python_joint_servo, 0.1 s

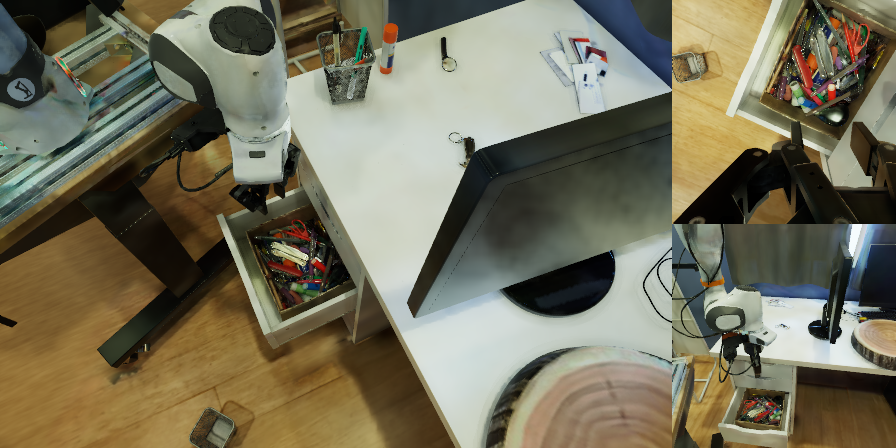R joints 40 31 -6 -150 26 179 8, 171 -340 6, -6 1 -100, 100 3 -6, 41. Camera -42 -685 662, 34 31 -89, 66 -75 0
arm.servo_j([0.701, 0.541, -0.102, -2.617, 0.455, 3.117, 0.142])
arm.gripper.move(0.041)

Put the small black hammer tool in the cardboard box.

arm.servo_j([1.062, 0.323, -0.412, -2.596, 0.406, 2.847, 0.505])
arm.gripper.move(0.046)
